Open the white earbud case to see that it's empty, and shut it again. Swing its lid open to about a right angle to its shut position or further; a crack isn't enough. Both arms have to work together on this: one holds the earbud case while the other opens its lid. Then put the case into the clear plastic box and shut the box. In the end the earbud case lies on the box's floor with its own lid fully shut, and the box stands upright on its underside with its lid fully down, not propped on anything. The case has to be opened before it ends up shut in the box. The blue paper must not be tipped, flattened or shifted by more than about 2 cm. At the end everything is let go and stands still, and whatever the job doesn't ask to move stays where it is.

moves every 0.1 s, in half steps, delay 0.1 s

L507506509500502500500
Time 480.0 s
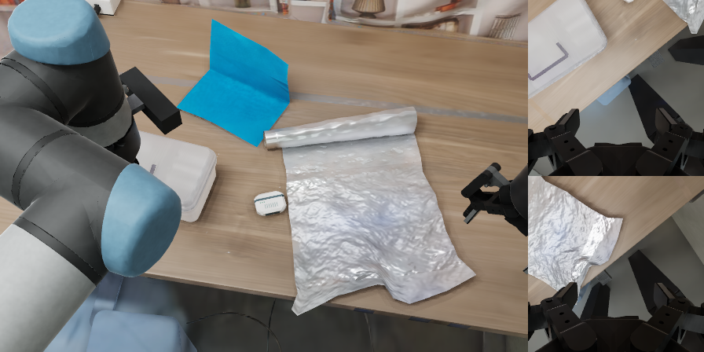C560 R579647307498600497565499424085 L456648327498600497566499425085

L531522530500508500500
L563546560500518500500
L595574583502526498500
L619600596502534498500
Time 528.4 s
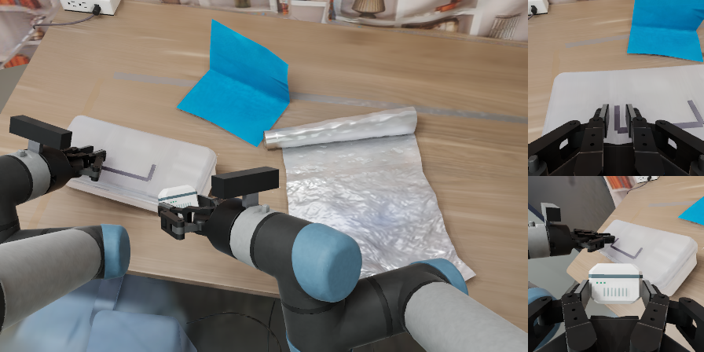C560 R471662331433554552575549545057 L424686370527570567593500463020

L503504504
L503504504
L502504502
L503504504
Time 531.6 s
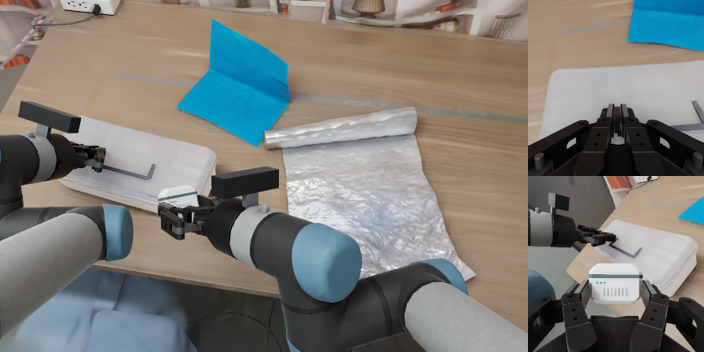C560 R471662331433554552575549545057 L425686371523581555593499463007

L505468520465500511493
L504474516477500507493
L505476518479500507493
L507476519479500509493
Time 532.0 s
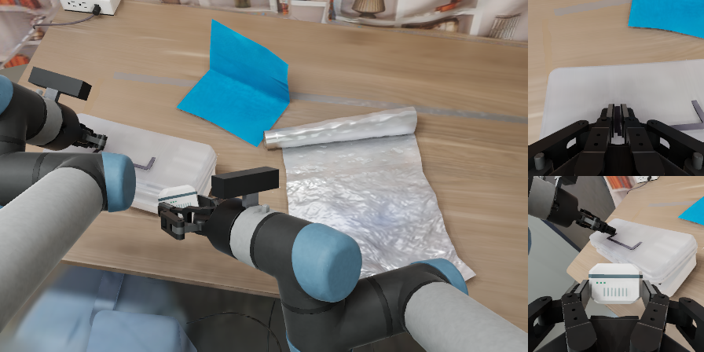C560 R471662331433554552575549545057 L425682374517591537593497464007

L505472523475500510493
L507476523473500510493
L506478525473500508493
L508478525475500508493
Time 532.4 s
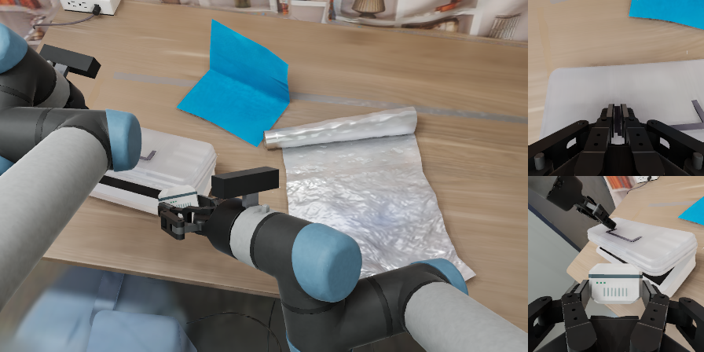C560 R471662331433554552575549545057 L426679377512597522593496464007

L508480525475500508493
L508482527473500510493
L508482527473500510493
L508484529473500510493
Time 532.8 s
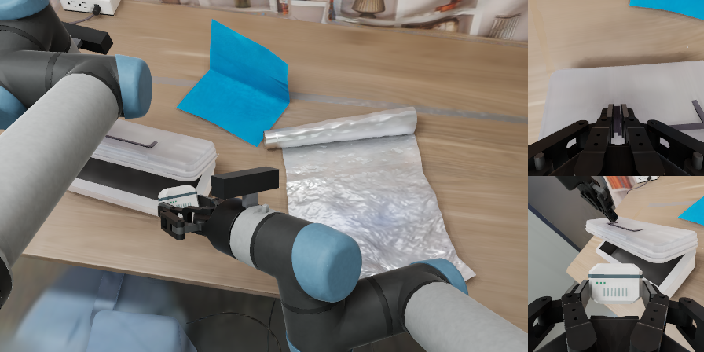C560 R471662331433554552575549545057 L428676381507600504594495465007

L508486527473500508493
L508488529475500508493
L508490527477500507493
L508492525479500507493
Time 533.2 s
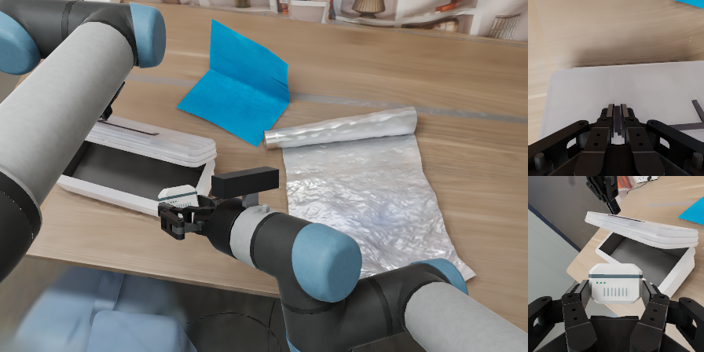C560 R471662331433554552575549545057 L429674385501599487594494466007

L508494525479500507493
L507494521481500507493
L506496515488500504493
L504496514490500503493
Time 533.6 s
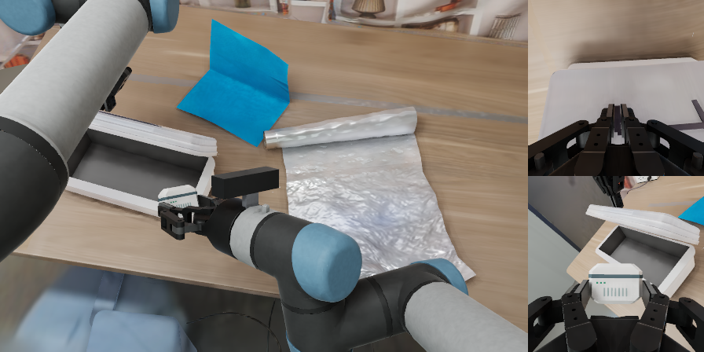C560 R471662331433554552575549545057 L430673388497597474594494467007

L504498516490500503493
L505498518486500504493
L504498516488500504493
L504498514490500503493
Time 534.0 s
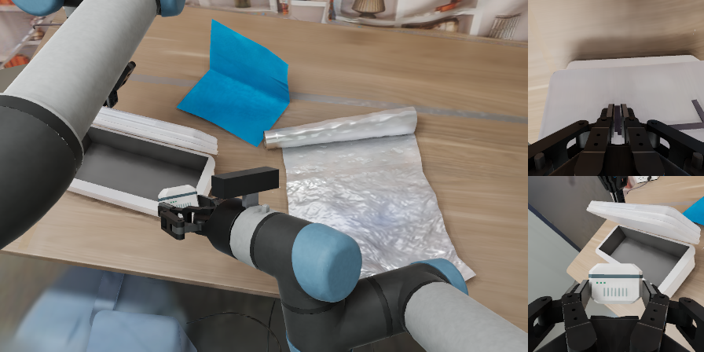C560 R471662331433554552575549545057 L431672390495594467594493467007

L504498516492500503493
L504500512
L503500510494500503493
L503500508494500503493
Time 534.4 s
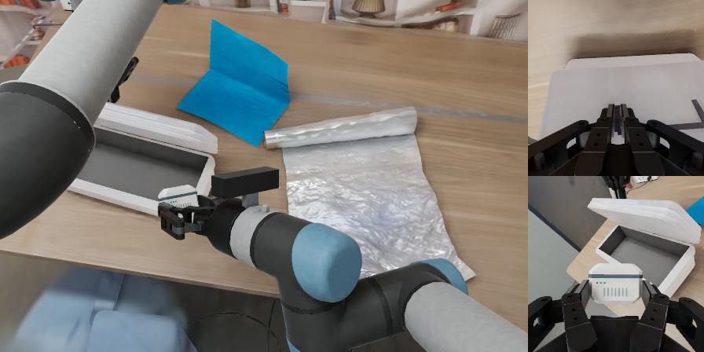C560 R471662331433554552575549545057 L431672392493592462594493467007

L504498512492500503493
L502498512
L503500510496500503493
L503500508496500503493
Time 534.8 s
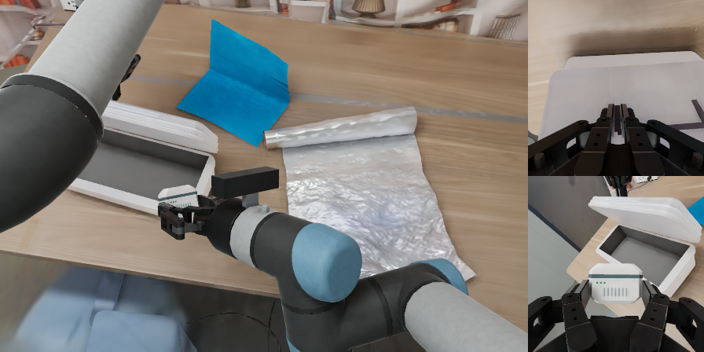C560 R471662331433554552575549545057 L431672393492591458594493468008

L503500510494500503493
L501500510
L501500508496500501493
L501500508
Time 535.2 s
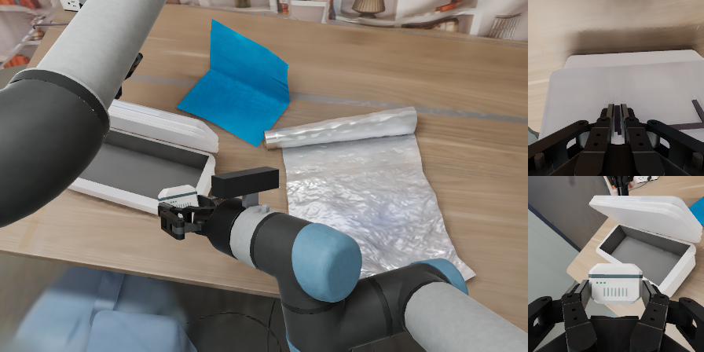C560 R471662331433554552575549545057 L432672394491589455595494468008

L501500508496500501493
L503500510496500503493
L503500510494500503493
L503500510494500503493
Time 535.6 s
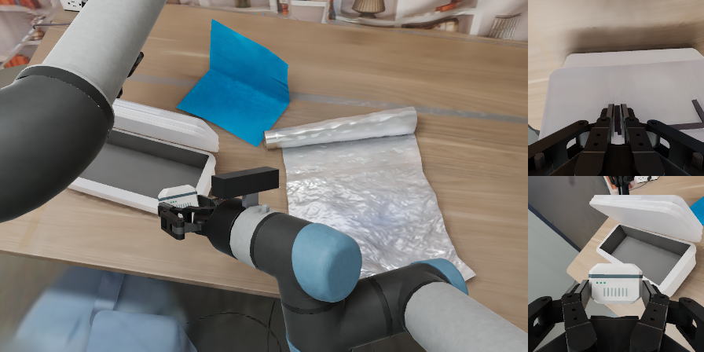C560 R471662331433554552575549545057 L432672394490588453595493468008

L501502508
L501500506
L501500506
L501500504
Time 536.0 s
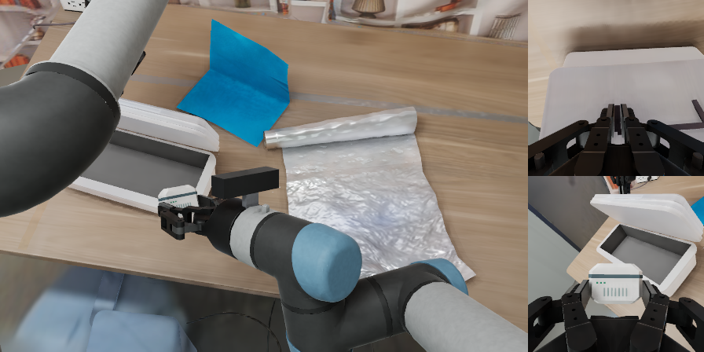C560 R471662331433554552575549545057 L432673395489586451595493468008

L501500504
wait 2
R497504508498502500490
R490514530490506497490
R478530558478516491490
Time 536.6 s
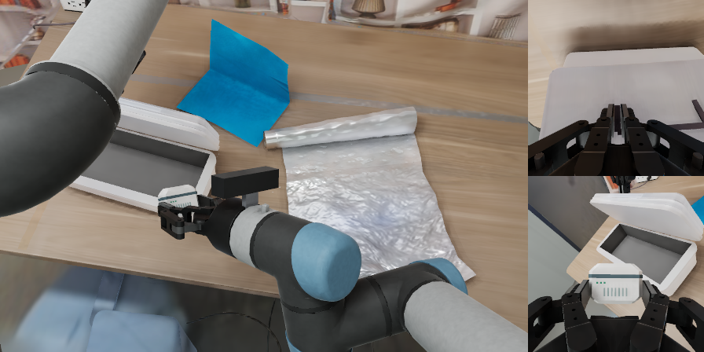C560 R471662331434554552575550543057 L432672395489587451595494468008

R466544584471524484490
R451558598466532477490
R442568603464538473490
R431574597465542467490
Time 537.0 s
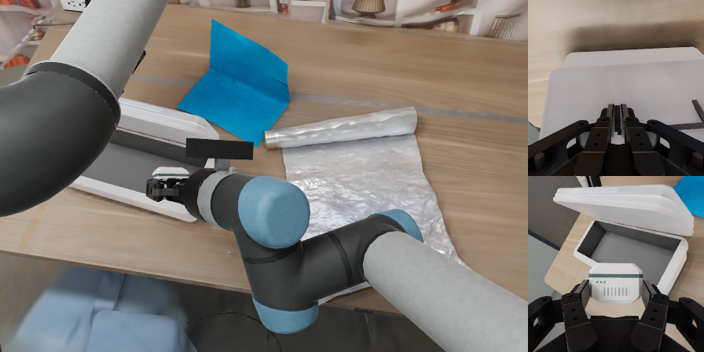C560 R464671346448570550585547522057 L432672395489587451595494468008

R425574586470544462490
R421568570478542459490
R421556554488540457490
R421546538494536458490
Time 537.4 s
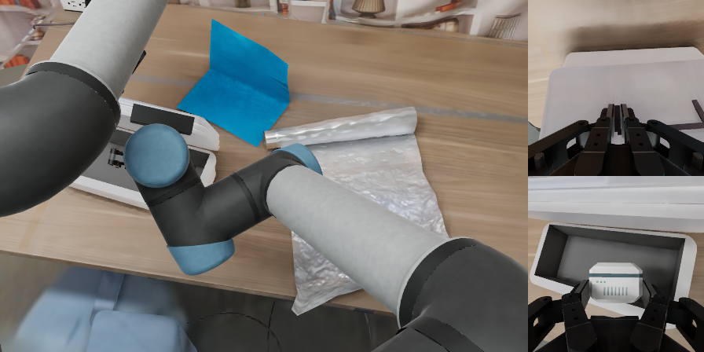C560 R451683361480587545596527491057 L432672395489587451595494468008

R426534523500530460490
R437522513505524467490
R450512505506518475490
R468506503506510485490
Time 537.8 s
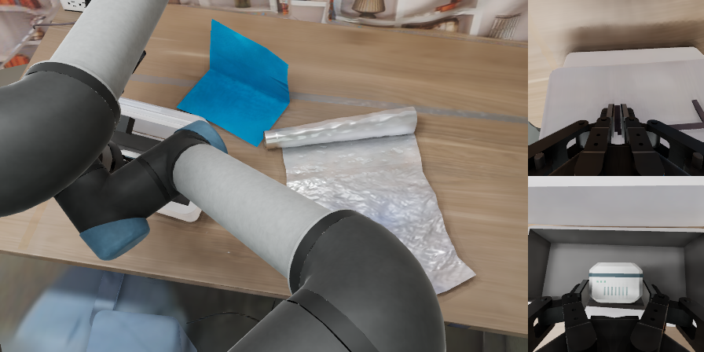C560 R439689365509588547596504473057 L432672395489587451595494468008

R486502500501504494490
hold
hold
hold
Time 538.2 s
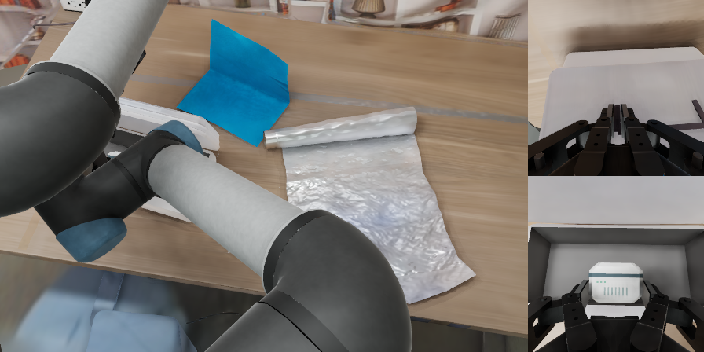C560 R436690365515587547596500471057 L432672395489587451595494468008

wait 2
R503508508504502497490
R504518514
R507526517506502497490
R504526516506500499490
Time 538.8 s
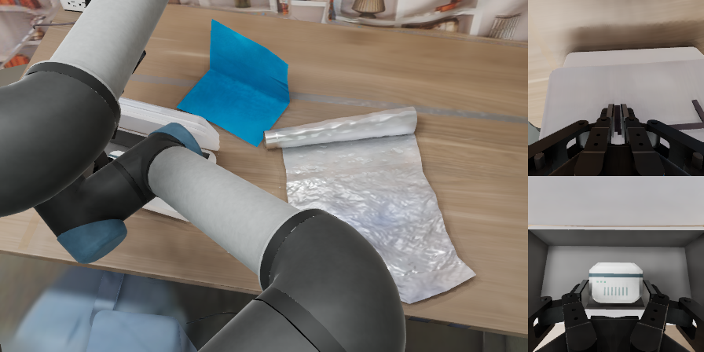C560 R436692366516586549595499470057 L432672395489587451595494468008

R507526517506500499490
R509528517506500497490
R509530517
R509532517
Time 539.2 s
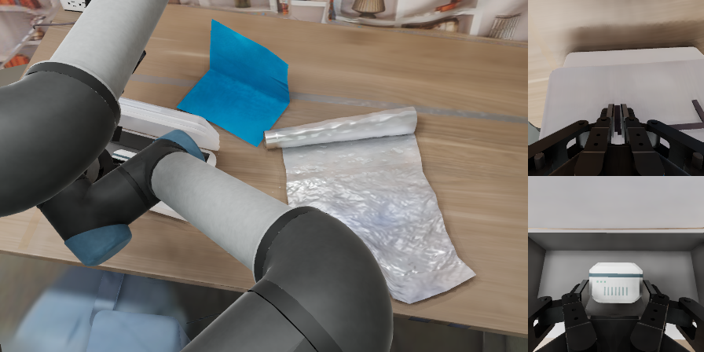C560 R437696369517584552595500470057 L432672395489587451595494468008

R509532517
R509530517
R506520511
R505520509
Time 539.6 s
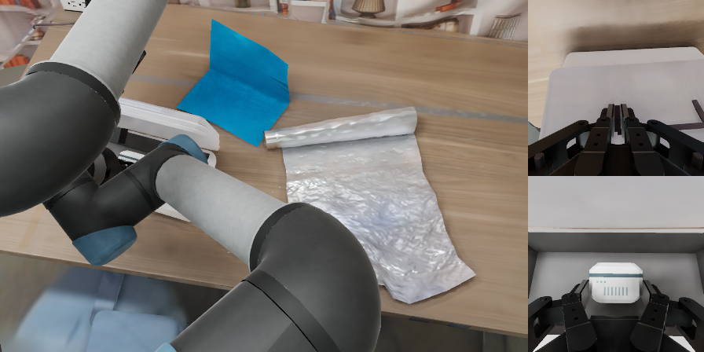C560 R438700372517584552595499469057 L432672395489587451595494468008

R506518511
R506520513
R506518511
R503518510
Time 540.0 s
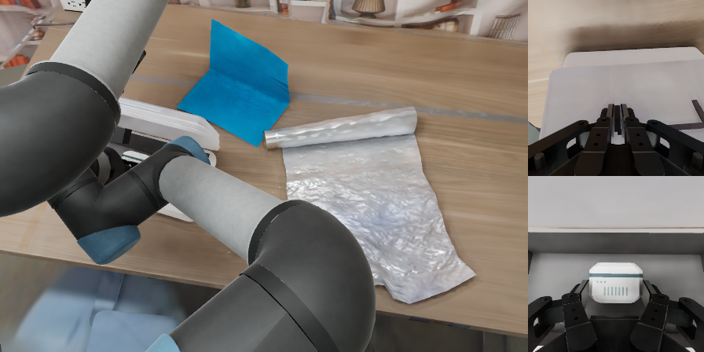C560 R438703373517584552595499469057 L432672395489587451595494468008

R503518510
R503516510
R503514510
R503512510
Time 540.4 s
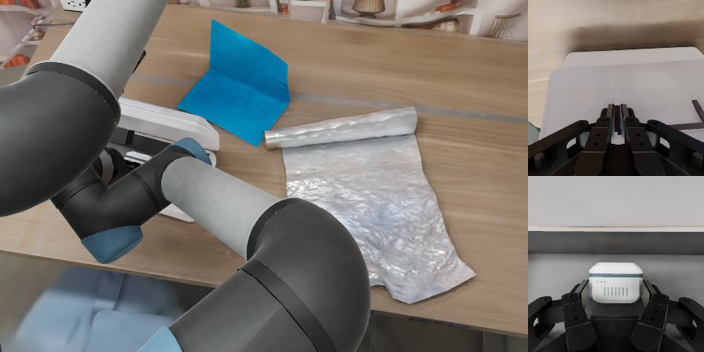C560 R439705374517584552595499469057 L432672395489587451595494468008

R503512510
R503510508
R503510508
R503510506
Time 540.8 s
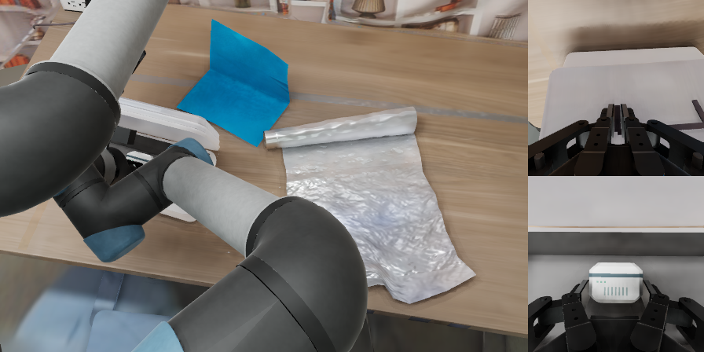C560 R439707376517584552595499469057 L432672395489587451595494468008

R503508506
R503506504
R503506504
R503508506
R503510506
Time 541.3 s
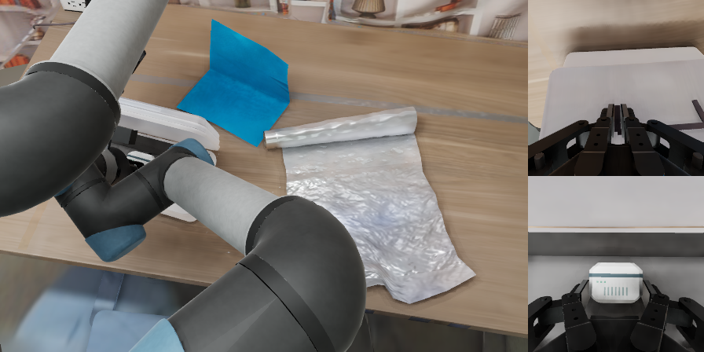C560 R439708376517584552595499469057 L432672395489587451595494468008

R503510506
R503508504
R503506504
R503506506
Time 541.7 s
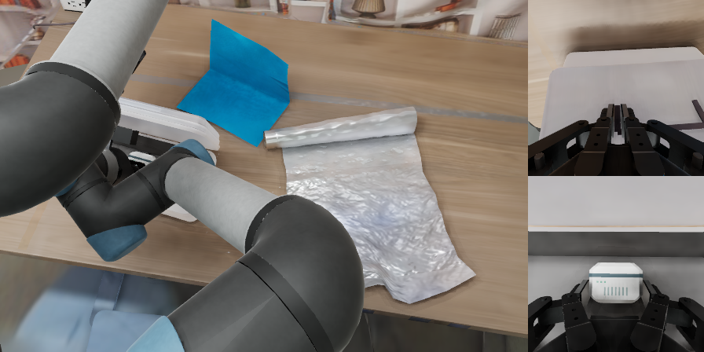C560 R440709377517584552595499469057 L432672395489587451595494468008

R503508506
R501508506
R501506504
R501506504
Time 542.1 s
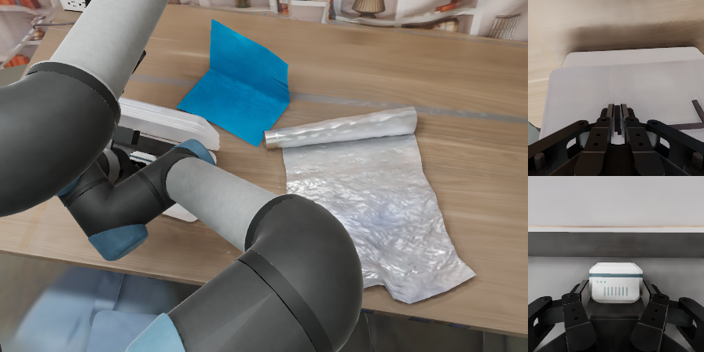C560 R440710377517584552595499469057 L432672395489587451595494468008

R502504502500500500528
R502504502500500500528
R502502502500500500528
R502502500500500500521
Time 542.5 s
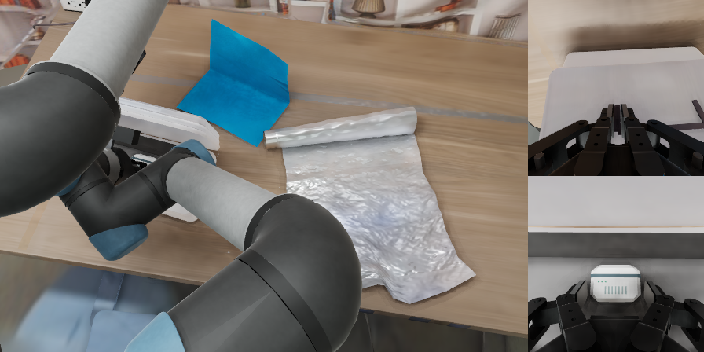C560 R440710378517584552595499470071 L432672395489587451595494468008

R500502500500500500508
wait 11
R499490494
R496480488
R495470482
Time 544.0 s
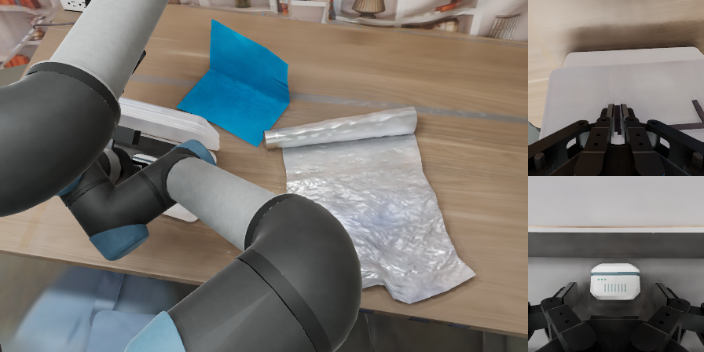C560 R440710377517584552595499469085 L432672395489587451595494468008

R493468481
R493466481
R494472487
R494472487
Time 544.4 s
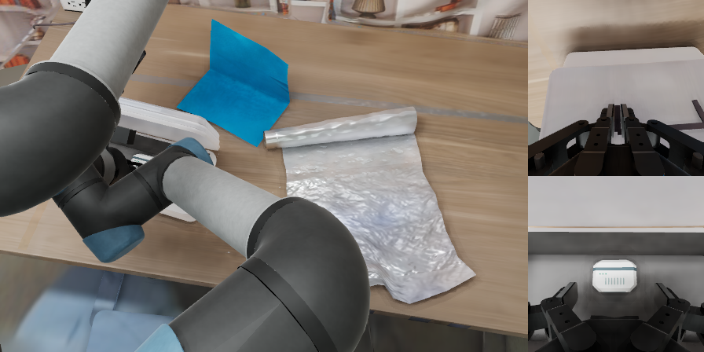C560 R439705375517584552595499469085 L432672395489587451595494468008

R494470485
R491464481
R493462481
R493462481
